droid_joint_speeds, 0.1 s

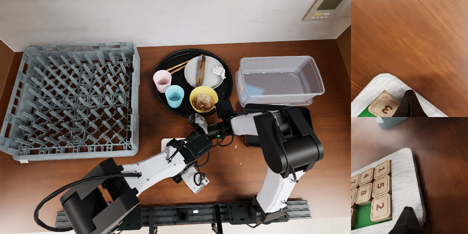R joints 13 117 48 -9 -60 -46, 272 -31 22, -10 87 -48, 88 -14 -45, 0. L joints -55 103 55 -42 4 81, 151 3 23, -7 -4 -100, -67 74 2, 0. Camera 68 25 794, 37 -1 -93, -5 -100 -1

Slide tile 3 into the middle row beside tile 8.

[0.00, 0.00, 0.00, 0.00, 0.00, 0.00, 1.00, 0.17, 0.02, 0.02, 0.10, -0.02, 0.18, 1.00]
